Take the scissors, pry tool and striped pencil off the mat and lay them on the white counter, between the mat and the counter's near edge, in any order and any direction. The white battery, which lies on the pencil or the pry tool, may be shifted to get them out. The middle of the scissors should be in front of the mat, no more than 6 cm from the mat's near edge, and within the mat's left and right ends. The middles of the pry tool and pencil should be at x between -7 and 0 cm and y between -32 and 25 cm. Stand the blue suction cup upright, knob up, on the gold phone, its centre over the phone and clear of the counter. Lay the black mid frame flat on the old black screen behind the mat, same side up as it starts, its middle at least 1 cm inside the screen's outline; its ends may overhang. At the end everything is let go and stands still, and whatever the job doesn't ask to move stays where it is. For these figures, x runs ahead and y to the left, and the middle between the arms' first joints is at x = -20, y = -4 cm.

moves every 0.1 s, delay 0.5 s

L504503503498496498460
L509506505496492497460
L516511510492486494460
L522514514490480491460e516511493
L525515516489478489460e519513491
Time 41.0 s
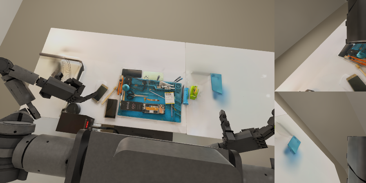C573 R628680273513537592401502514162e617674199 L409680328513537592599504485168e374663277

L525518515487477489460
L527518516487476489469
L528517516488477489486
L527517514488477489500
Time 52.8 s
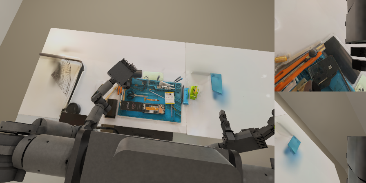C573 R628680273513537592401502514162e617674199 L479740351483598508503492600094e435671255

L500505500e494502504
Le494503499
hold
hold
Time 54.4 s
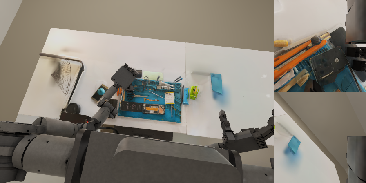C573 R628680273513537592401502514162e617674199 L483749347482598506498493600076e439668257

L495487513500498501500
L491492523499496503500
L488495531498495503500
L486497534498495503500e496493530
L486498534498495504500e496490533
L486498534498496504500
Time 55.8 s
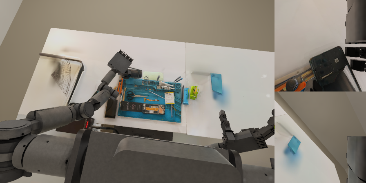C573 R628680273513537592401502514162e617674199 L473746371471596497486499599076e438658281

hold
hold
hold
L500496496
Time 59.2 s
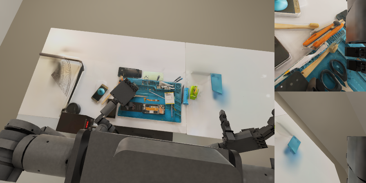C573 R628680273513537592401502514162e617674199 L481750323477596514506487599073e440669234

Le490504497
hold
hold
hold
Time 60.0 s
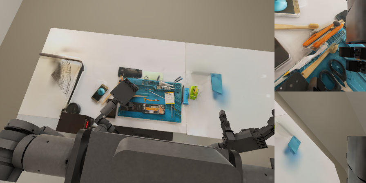C573 R628680273513537592401502514162e617674199 L481750323477596515507487599058e437670234

hold
L500492499
L500483499
L498484487
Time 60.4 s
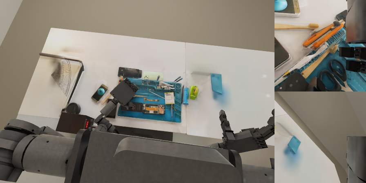C573 R628680273513537592401502514162e617674199 L481750323477596514507487599058e437670234

L496488475499499501500e490495468
L494495462498498500500e489491462
L493498453499498500500
L492501450498497500500
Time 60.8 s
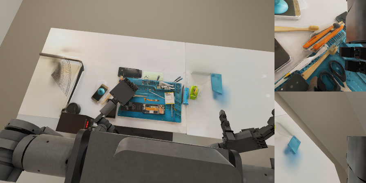C573 R628680273513537592401502514162e617674199 L481748323477596514506487599057e436670231

L492501450498497499500
L492501450499498500500e490482468
L492501451499498500500e488482470
L495502458498498499500
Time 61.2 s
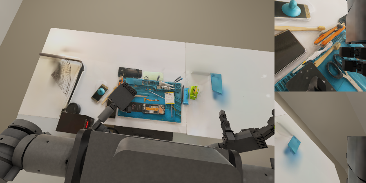C573 R628680273513537592401502514162e617674199 L478743311476596513505488599057e433666218

L495504466
L496508477
L498511484
L498511488e489505500
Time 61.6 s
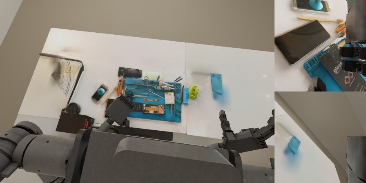C573 R628680273513537592401502514162e617674199 L474743290475596511501489599057e432659205

L499511490e487507501
L501506495
hold
hold
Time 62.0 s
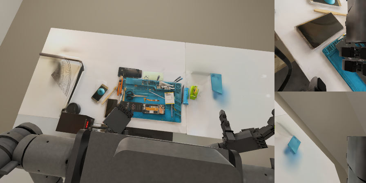C573 R628680273513537592401502514162e617674199 L473746276476597509499490600057e430655199

hold
hold
L501493504500499500517
L501486509500499500517
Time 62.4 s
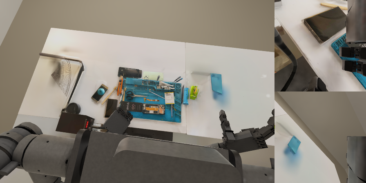C573 R628680273513537592401502514162e617674199 L471750273476597508499491600057e427656199

L503482521500499501505
L505480533501499502500
L507486546503498503500e504509513
L507496553503497504500e509517524
L509497556503497504500
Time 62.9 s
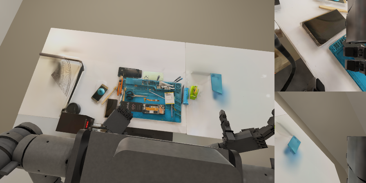C573 R628680273513537592401502514162e617674199 L471748275475596509499490600071e428656199

L509497556503497504500
L508498551502497504500
L507498545502497504500
L506498532502498502500e504508523
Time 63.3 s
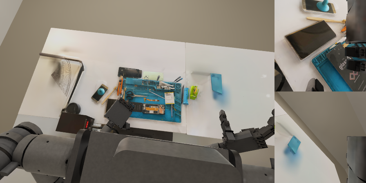C573 R628680273513537592401502514162e617674199 L474742290471595510497489599074e430657202

L504499521e497508515
L503499510
L500499503
hold
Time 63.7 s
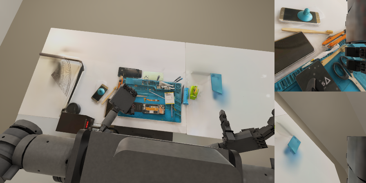C573 R628680273513537592401502514162e617674199 L478742312465593511493485599074e437662215

hold
hold
L501507502
L502513505
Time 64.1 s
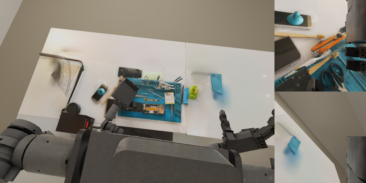C573 R628680273513537592401502514162e617674199 L480741320463592512492484598074e439664222

L501514505
L501513505
L501511503
L500509501
L500505500
hold
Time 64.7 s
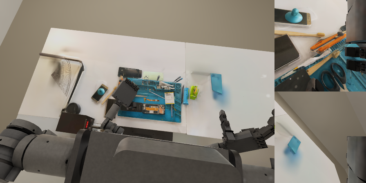C573 R628680273513537592401502514162e617674199 L480745321463592512492484598075e439665225

hold
hold
L500501500500499501481
L500501500500499501481
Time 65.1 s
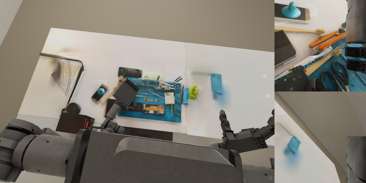C573 R628680273513537592401502514162e617674199 L480749322464592512492484598074e440666229

L501501500500500500492
L500502500
hold
hold
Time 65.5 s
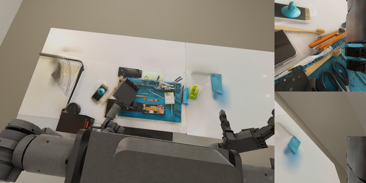C573 R628680273513537592401502514162e617674199 L480749323463592512492484598070e440666229

hold
hold
hold
hold
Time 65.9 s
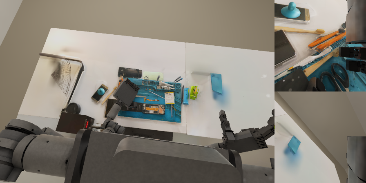C573 R628680273513537592401502514162e617674199 L480749323463592513492483598058e440666229

L500499500500500500518
L500499500500500500518
L499499500498501497500
L499499499496502493500
L499500500498502496500
L499501500
L500501500
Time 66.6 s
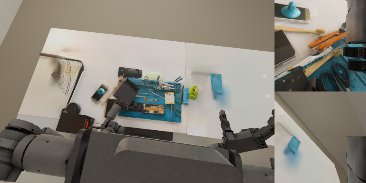C573 R628680273513537592401502514162e617674199 L480749323463592513492483598070e440666230

L500501500
hold
hold
hold
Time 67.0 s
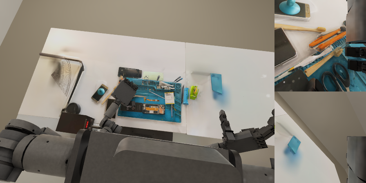C573 R628680273513537592401502514162e617674199 L480749323469595510493487599076e436668229

hold
L500500499500500500480
L500501499500500500480
L500502499500500500493
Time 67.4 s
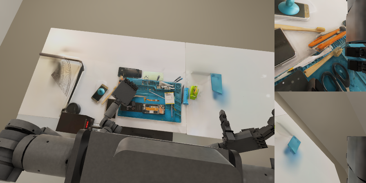C573 R628680273513537592401502514162e617674199 L480749323468594510493487599076e436669229

hold
hold
hold
hold
hold
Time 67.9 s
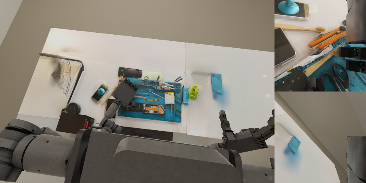C573 R628680273513537592401502514162e617674199 L480750323469594510493487599059e436669229

L500495499
L500489499
L500488499
L500489499
L500494499
L500500500
L500500500
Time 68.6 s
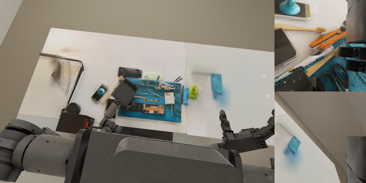C573 R628680273513537592401502514162e617674199 L479749322468594510493487599058e436668229

hold
hold
hold
hold
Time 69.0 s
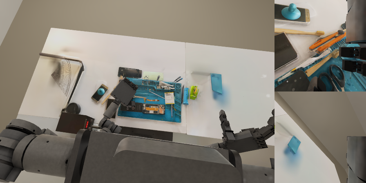C573 R628680273513537592401502514162e617674199 L479745322468594510493487599057e436668226

L500499500500500500517
L500499500500500500517
L501502500500503498500
L501505499499505497500
L500506499499507497500
L500505500499508496500
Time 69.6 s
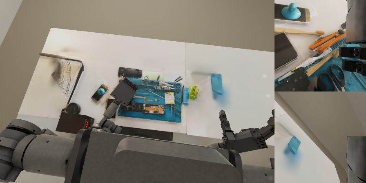C573 R628680273513537592401502514162e617674199 L479745322468594510493487599063e435668226

L499507501500505498500
L499508503
L501506503
L501505504
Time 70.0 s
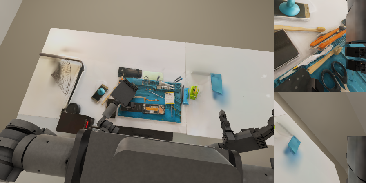C573 R628680273513537592401502514162e617674199 L480747321472596510498489599074e431670227

L500505503
L500504503
L500504502
L500504501
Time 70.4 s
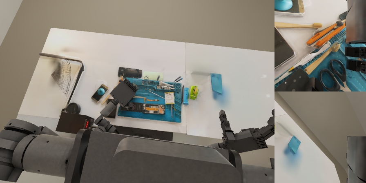C573 R628680273513537592401502514162e617674199 L481749321477597511503489599074e426673230

L500504502
L500504502
L499504501
L500504501
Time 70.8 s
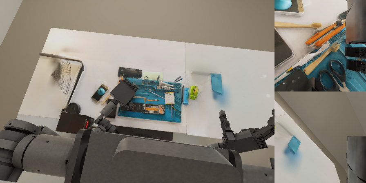C573 R628680273513537592401502514162e617674199 L481749322478597511503490599074e426673231

L500503502
L499504501
L499504501
L500503501
L500503502
L499502501
L500500501
L500500502
L499501503
L500501503
L500501502
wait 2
L500500499
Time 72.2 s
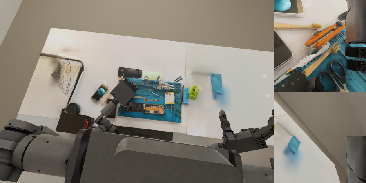C573 R628680273513537592401502514162e617674199 L481750322476597511503489599074e427673232

L500501498
L500501498
L500501499
hold
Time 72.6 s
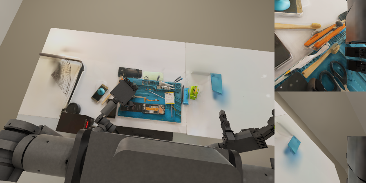C573 R628680273513537592401502514162e617674199 L481750323476597511504489599074e427673233

hold
hold
hold
L500501500499500500500
L500501500498500500500
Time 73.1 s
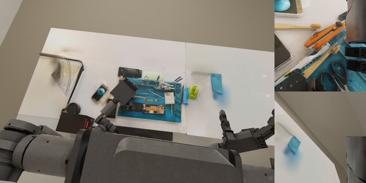C573 R628680273513537592401502514162e617674199 L481750323476596512504489599074e427673233

hold
hold
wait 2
L500501499499500500483
L500501500500500500483
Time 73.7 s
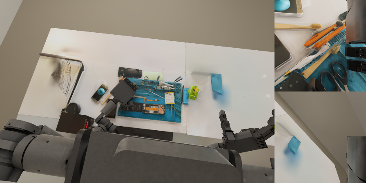C573 R628680273513537592401502514162e617674199 L481750323476597510503490599074e427673233

L500501500500500500493
hold
hold
hold
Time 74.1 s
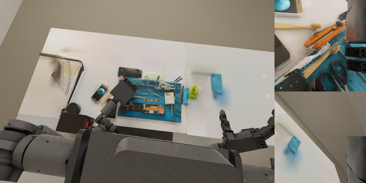C573 R628680273513537592401502514162e617674199 L481750323476597510503491599070e427673233

hold
hold
L500499500
L500498500
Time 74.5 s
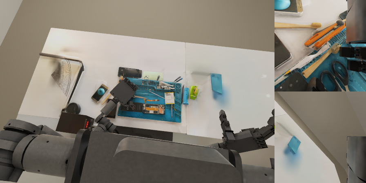C573 R628680273513537592401502514162e617674199 L481750323477597510503491600060e427673233

L500496500
L500495500
L500495500
L500495500
L500494500
L500494500
L500497500
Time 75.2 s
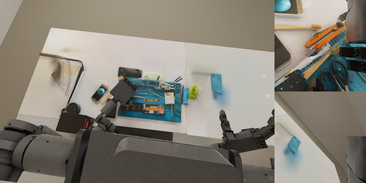C573 R628680273513537592401502514162e617674199 L480750324476597509503491600060e426673232

hold
hold
hold
L499496492
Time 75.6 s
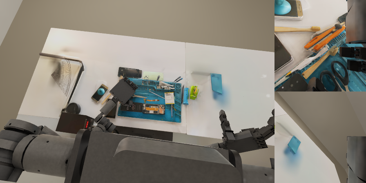C573 R628680273513537592401502514162e617674199 L480747324476597509503491600060e426673231

L498493484
L497495474
L495496467501498500500
L494498460501497500500
L494501457500496499500
L493502456500496499500
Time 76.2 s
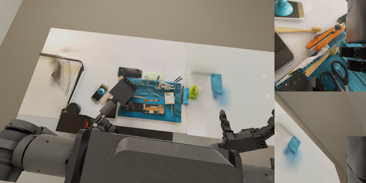C573 R628680273513537592401502514162e617674199 L480746321476597510503491600060e425672228

L493501456500496500500
L494501457500496500500
L494501457500496500500
L495503467
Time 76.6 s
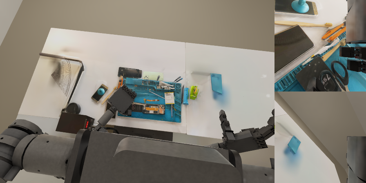C573 R628680273513537592401502514162e617674199 L478744306475596511501489599060e425668215

L496506475500498499500
L497508483
L499509487
L499509490
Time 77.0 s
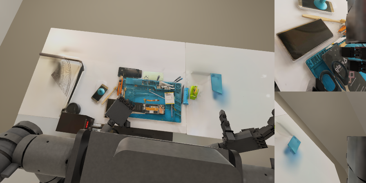C573 R628680273513537592401502514162e617674199 L475744291475596511496487599060e427660204

L498510491
L499506495
hold
hold
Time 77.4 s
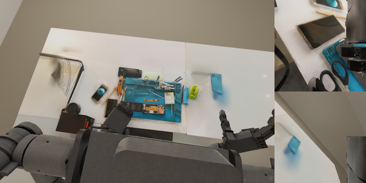C573 R628680273513537592401502514162e617674199 L473747278475596511492487599060e427657200

hold
L500500499
L500500497
L499500495
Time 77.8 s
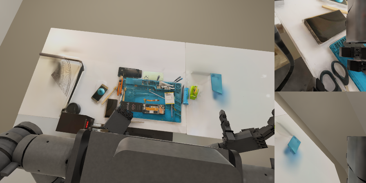C573 R628680273513537592401502514162e617674199 L472750274475596510492488599060e427657201

L499500495
L500500497
hold
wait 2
L500500500500500500516
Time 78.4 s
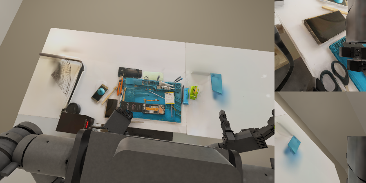C573 R628680273513537592401502514162e617674199 L472750274476596511492487599060e427657201

L500500500500500500516
hold
hold
hold
hold
